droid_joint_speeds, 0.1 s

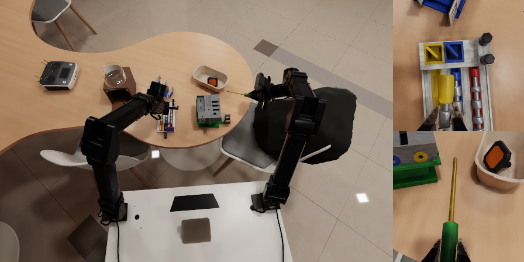R joints -17 124 98 -54 -57 -84, 464 -297 103, 31 77 -55, 94 -34 5, 14. L joints -26 113 82 -29 -7 -13, 444 121 65, 47 -9 -88, -17 -99 1, 11. Camera -139 -7 927, 47 -2 -88, -7 -100 -1

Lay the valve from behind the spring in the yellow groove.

[0.09, -0.43, -0.67, 1.13, 0.23, 1.14, 1.00, -0.01, 0.04, 0.02, -0.04, -0.06, -0.14, 0.92]
